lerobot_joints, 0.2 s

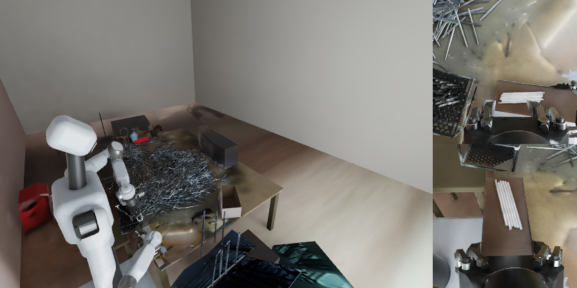R joints -64 55 -11 108 -19 -28 -53, 239 19 21, 0 58 -81, 100 0 0, 82. L joints -23 -45 89 -134 -149 -16 -70, 247 125 149, 12 2 -99, 15 -99 0, 54. Camera 32 -1006 1263, 55 71 -45, 79 -62 0
{"right_j1.pos": -63.8, "right_j2.pos": 55.4, "right_j3.pos": -11.4, "right_j4.pos": 107.7, "right_j5.pos": -18.9, "right_j6.pos": -28.0, "right_j7.pos": -53.2, "right_grip.pos": 93, "left_j1.pos": -22.9, "left_j2.pos": -45.1, "left_j3.pos": 89.2, "left_j4.pos": -134.2, "left_j5.pos": -149.5, "left_j6.pos": -16.0, "left_j7.pos": -70.4, "left_grip.pos": 62}

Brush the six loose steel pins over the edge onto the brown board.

{"right_j1.pos": -59.5, "right_j2.pos": 57.3, "right_j3.pos": -11.3, "right_j4.pos": 104.0, "right_j5.pos": -18.5, "right_j6.pos": -27.6, "right_j7.pos": -55.3, "right_grip.pos": 46, "left_j1.pos": -22.9, "left_j2.pos": -45.1, "left_j3.pos": 89.2, "left_j4.pos": -134.2, "left_j5.pos": -149.6, "left_j6.pos": -16.0, "left_j7.pos": -70.4, "left_grip.pos": 60}
